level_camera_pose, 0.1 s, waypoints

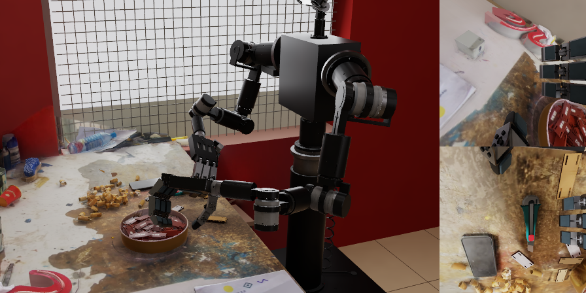R -82 848 1927, -42 87 28, 42 -9 90, 114, tips -113 -41 144, -160 -171 125, -136 -195 130, -108 -213 122. L -109 737 1347, -12 92 -38, -97 -19 -13, 58, tips -112 60 135, -120 128 137, -94 145 136, -70 163 128. Camera 887, 0 34 94, 100 0 0
R479712732458587528542491590114t500500500i500500500m500500500r500500500 L473684587488592462403481487058t500500500i500500500m500500500r500500500

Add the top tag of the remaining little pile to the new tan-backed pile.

R480712732458587527541491591114t502499500i500499500m501501501r501501500 L473684587488592462402482487057t499501499
